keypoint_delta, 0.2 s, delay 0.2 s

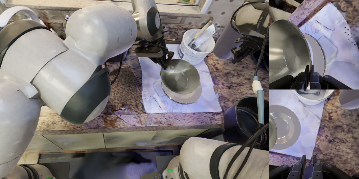R 501 559 465, 10 99 3, 94 -10 31, 19. L 222 689 500, 45 85 -27, -77 52 37, 6. Camera 844, 10 88 47, 99 -11 0

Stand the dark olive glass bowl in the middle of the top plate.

R500500500504499501496500498 L535512509507496499497502504
